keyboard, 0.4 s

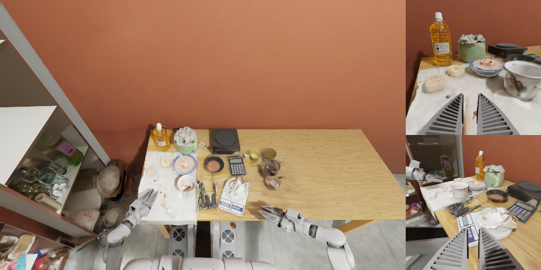R 325 1065 349, -71 47 52, 59 0 81, 19. L -310 1165 495, 37 32 87, 92 0 -39, 26. Camera 1241, 0 77 64, 100 0 0

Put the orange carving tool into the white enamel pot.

L> a16 f24 s20 x1
